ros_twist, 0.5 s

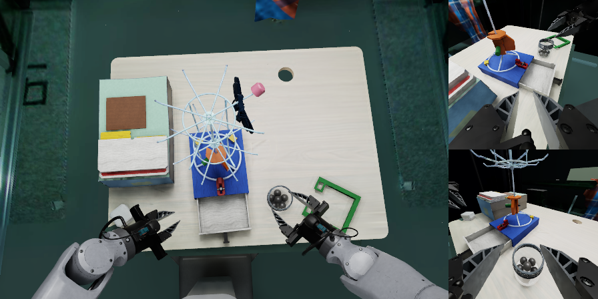R 249 -198 116, 69 60 -41, 66 -75 0, 64. L 221 90 121, 40 -64 -66, -87 -50 -4, 24. Camera 149 -38 1163, 23 -1 -97, -5 -100 0

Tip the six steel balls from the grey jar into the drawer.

right_twist: {linear: {x: -0.024, y: -0.036, z: -0.023}, angular: {x: -0.01, y: 0.03, z: 0.01}}
right_gripper: {position: 0.064}
left_twist: {linear: {x: -0.038, y: 0.022, z: -0.006}, angular: {x: -0.02, y: 0.06, z: -0.04}}
left_gripper: {position: 0.024}
